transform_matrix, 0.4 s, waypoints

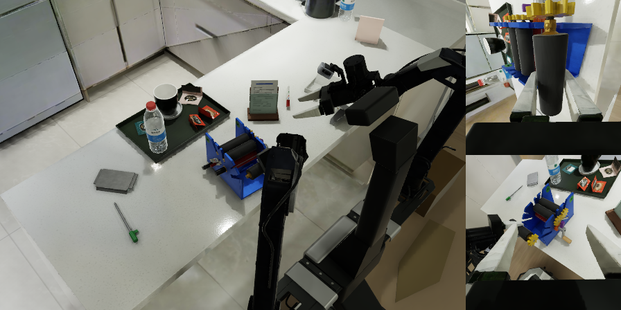R 324 -148 271, 68 61 -41, 55 -79 -27, 98. L 305 15 150, 68 -24 -69, -71 3 -71, 36. Camera -235 649 1148, 48 -45 -75, -69 -73 0
right matrix: 0.487 0.553 0.676 0.324 0.041 -0.788 0.615 -0.148 0.872 -0.271 -0.407 0.271; gripper: 0.098
left matrix: -0.195 -0.706 0.681 0.305 -0.970 0.035 -0.241 0.015 0.147 -0.708 -0.691 0.150; gripper: 0.036

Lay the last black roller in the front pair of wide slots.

right matrix: 0.486 0.554 0.676 0.325 0.043 -0.788 0.614 -0.148 0.873 -0.270 -0.407 0.271; gripper: 0.099
left matrix: -0.236 -0.678 0.696 0.308 -0.962 0.062 -0.266 0.013 0.138 -0.733 -0.667 0.138; gripper: 0.022
